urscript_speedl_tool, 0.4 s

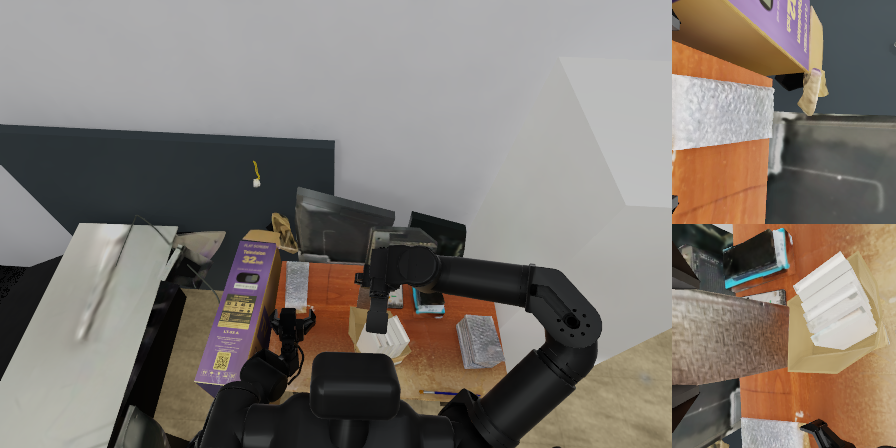R 115 929 457, 5 94 35, -99 0 13, 70. L -131 1250 515, -1 42 91, 100 0 1, 107. Camera 1310, 1 82 57, 100 -1 0

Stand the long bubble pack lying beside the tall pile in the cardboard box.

speedl(in_tool([0.065, -0.007, 0.148, -0.02, -0.01, -0.02]), a=5) # right
rq_move(185) # right
speedl(in_tool([0.000, 0.000, 0.000, 0.00, 0.00, 0.00]), a=5) # left
rq_move(1) # left
